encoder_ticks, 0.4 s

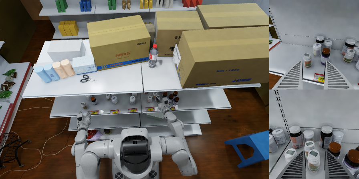R joints -79 -22 11 -146 35 -55 -14, 510 -256 113, 87 8 -49, 8 -100 0, 55. L joints 103 4 -39 -161 -37 50 5, 382 417 164, 86 19 -47, 21 -98 0, 62. Camera -159 4 1304, 55 -2 -84, -5 -100 -1
1149,1799,2176,385,2449,1419,1889,55,3216,2090,1609,212,1622,2621,2107,62

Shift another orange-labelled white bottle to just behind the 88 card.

1160,1798,2170,390,2451,1410,1889,56,3216,2090,1609,212,1622,2621,2107,62
